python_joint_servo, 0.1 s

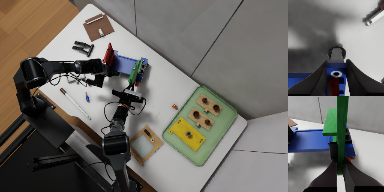R joints 47 126 -51 32 -53 -12, 392 2 92, 86 36 -35, 38 -92 -1, 8. L joints -28 118 -70 17 40 116, 372 159 60, 23 9 -97, -40 92 -1, 30. Camera 204 -239 1191, 16 14 -98, 64 -77 0
right.servo_j([0.821, 2.204, -0.892, 0.551, -0.920, -0.213])
right.gripper.move(0.008)
left.servo_j([-0.483, 2.053, -1.228, 0.299, 0.698, 2.031])
left.gripper.move(0.030)

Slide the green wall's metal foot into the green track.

right.servo_j([0.831, 2.192, -0.858, 0.571, -0.937, -0.211])
right.gripper.move(0.000)
left.servo_j([-0.496, 2.052, -1.225, 0.302, 0.690, 2.052])
left.gripper.move(0.000)
